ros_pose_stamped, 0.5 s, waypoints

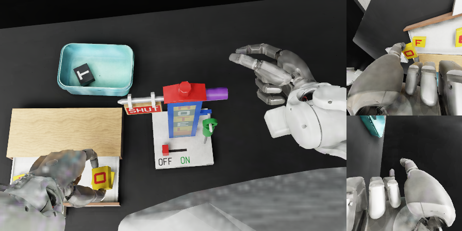R 510 -128 183, 50 84 -21, -49 47 73, 33, tips -47 -75 198, -46 -119 199, -24 -79 96, -4 -83 91, 16 -88 80. L 332 188 90, -12 -27 -96, 96 20 -18, 45, tips -48 68 199, -48 124 199, -25 76 99, -5 79 94, 14 82 84. Camera 191 54 871, 31 -5 -95, -17 -99 0
right_pose: {position: {x: 0.5101, y: -0.1280, z: 0.1826}, orientation: {x: -0.071, y: 0.773, z: 0.509, w: 0.372}}
right_gripper: {position: 0.0334}
right_thumb: {thumb_x: -0.0466, thumb_y: -0.0755, thumb_z: 0.1975}
right_index: {index_x: -0.0456, index_y: -0.1186, index_z: 0.1989}
right_middle: {middle_x: -0.0239, middle_y: -0.0786, middle_z: 0.0960}
right_ring: {ring_x: -0.0043, ring_y: -0.0827, ring_z: 0.0907}
right_little: {little_x: 0.0163, little_y: -0.0882, little_z: 0.0796}
left_pose: {position: {x: 0.3325, y: 0.1878, z: 0.0901}, orientation: {x: 0.615, y: 0.774, z: -0.145, w: 0.038}}
left_gripper: {position: 0.0452}
left_thumb: {thumb_x: -0.0478, thumb_y: 0.0680, thumb_z: 0.1988}
left_index: {index_x: -0.0476, index_y: 0.1242, index_z: 0.1993}
left_middle: {middle_x: -0.0248, middle_y: 0.0762, middle_z: 0.0993}
left_ring: {ring_x: -0.0047, ring_y: 0.0786, ring_z: 0.0940}
left_little: {little_x: 0.0141, little_y: 0.0822, little_z: 0.0845}

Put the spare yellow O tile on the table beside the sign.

right_pose: {position: {x: 0.3914, y: -0.1050, z: 0.1869}, orientation: {x: 0.044, y: 0.866, z: 0.485, w: 0.118}}
right_gripper: {position: 0.0343}
left_pose: {position: {x: 0.3118, y: 0.0725, z: 0.1365}, orientation: {x: 0.539, y: 0.779, z: -0.317, w: 0.050}}
left_gripper: {position: 0.0393}
left_index: {index_x: -0.0478, index_y: 0.1247, index_z: 0.1993}
